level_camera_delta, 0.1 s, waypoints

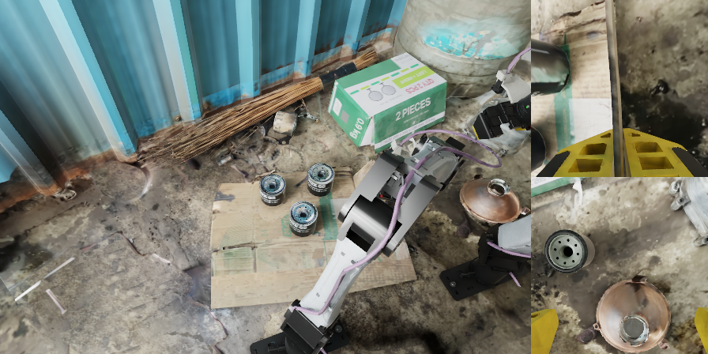R 544 639 607, -7 95 32, 97 0 24, 94. L 271 766 519, -38 84 39, 92 40 3, 3. Camera 842, 0 81 59, 100 0 0

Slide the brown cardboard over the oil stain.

R500500500500500500501 L515508483491504510497
